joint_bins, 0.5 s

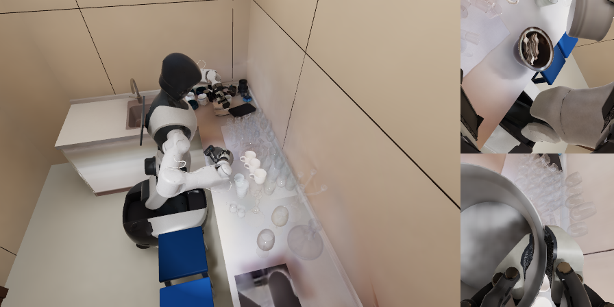R joints -41 17 25 -128 -81 -15 -46, 279 -189 271, 23 93 -27, 67 5 74, 10. L joints 52 -5 -62 -111 -45 -16 -62, 356 210 316, 13 -86 -50, -51 -49 71, 120. Camera 95 -1186 1348, 15 66 -74, 98 -22 0

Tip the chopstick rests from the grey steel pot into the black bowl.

119 166 129 130 175 93 142 0 128 128 128 128 128 128 128 255
